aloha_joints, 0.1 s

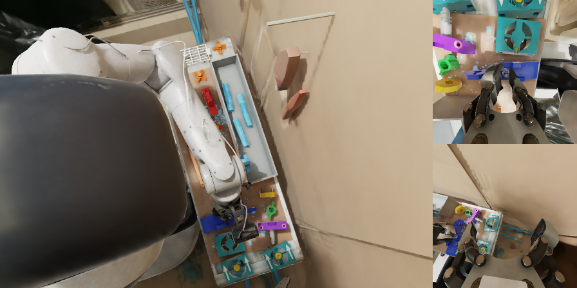R joints -108 -77 123 -134 -51 -28 61, 364 -337 212, 81 23 -55, 28 -96 1, 121. L joints 46 -75 -12 -97 50 -11 -61, 246 -110 48, -1 -48 -88, -100 -7 5, 11. Camera 216 -62 1056, 5 18 -98, 97 -25 0
[0.797, -1.309, -0.213, -1.701, 0.874, -0.191, -1.068, 0.09, -1.877, -1.348, 2.148, -2.343, -0.890, -0.484, 1.064, 1.00]

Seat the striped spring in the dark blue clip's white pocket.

[0.798, -1.306, -0.218, -1.688, 0.858, -0.215, -1.051, 0.00, -1.877, -1.348, 2.148, -2.343, -0.890, -0.484, 1.064, 1.00]
